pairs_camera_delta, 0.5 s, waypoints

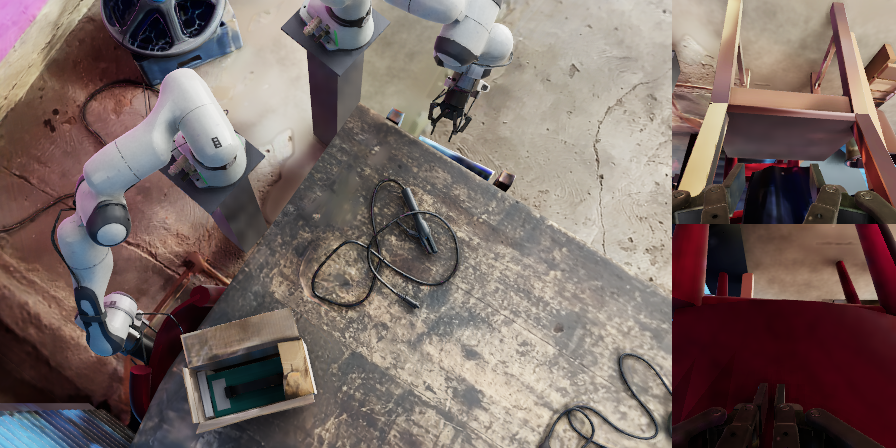R -470 435 2253, 72 54 44, 52 -84 16, 11. L 344 -290 2436, -31 84 44, 92 38 -9, 57. Camera 2015, 0 -23 -97

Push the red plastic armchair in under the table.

R: position x=+7 y=+11 z=-14 rotation rx=+0.0 ry=+0.1 rz=-0.1 grip=-1 | L: position x=+0 y=+0 z=+0 rotation rx=+0.0 ry=+0.1 rz=-0.5 grip=-1
